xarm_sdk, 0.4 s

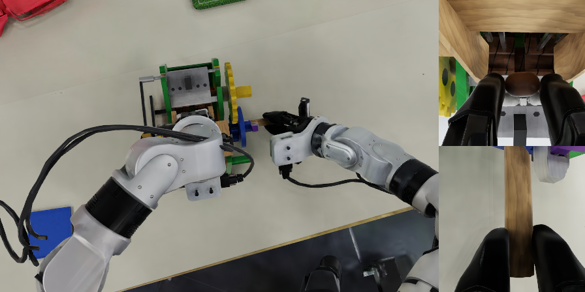R 368 -124 42, 62 56 -55, 70 -9 70, 14. L 354 12 178, 49 -7 -87, 14 99 0, 18. Camera 149 32 835, 24 -7 -97, -27 -96 0
right.set_servo_cartesian([367.6, -124.0, 41.9, 127.9, -26.9, 112.8])
right.set_gripper_position(140)
left.set_servo_cartesian([353.9, 12.0, 178.3, 179.8, 29.6, 171.6])
left.set_gripper_position(189)

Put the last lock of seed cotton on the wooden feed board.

right.set_servo_cartesian([367.3, -124.0, 41.7, 128.0, -26.9, 112.8])
right.set_gripper_position(0)
left.set_servo_cartesian([353.1, 12.2, 176.1, 179.8, 29.3, 171.7])
left.set_gripper_position(169)
